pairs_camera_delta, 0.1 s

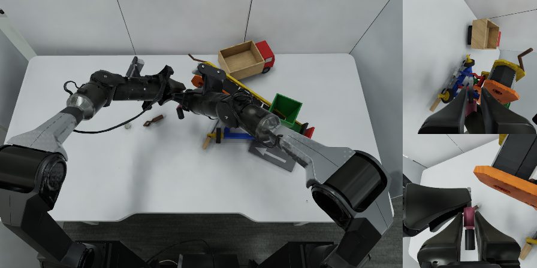R -45 -93 770, -52 -19 83, 83 13 55, 15. L -61 -122 782, 74 -9 67, 51 -58 -64, 19. Camera 847, -2 -40 -92

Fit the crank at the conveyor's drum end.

R: rotation rx=+0.0 ry=+0.0 rz=+0.1 grip=-15 | L: position x=-3 y=+0 z=-1 rotation rx=+0.0 ry=-0.3 rz=+0.0 grip=+1
